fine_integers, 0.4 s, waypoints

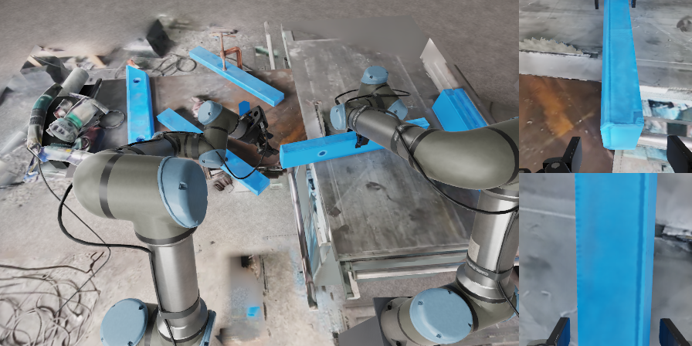R 664 -337 74, 0 0 -100, 98 20 0, 77. L 598 -11 136, 15 -68 -72, -98 -21 -1, 75. Camera -103 47 995, 56 0 -83, -3 -100 -1
66428,-33704,7427,19865,24318,-25,7736,59762,-1135,13556,19763,-16001,8136,7480

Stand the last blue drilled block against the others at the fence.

66428,-33704,7427,19864,24320,-26,7697,59666,-733,13697,19775,-15995,8098,7480
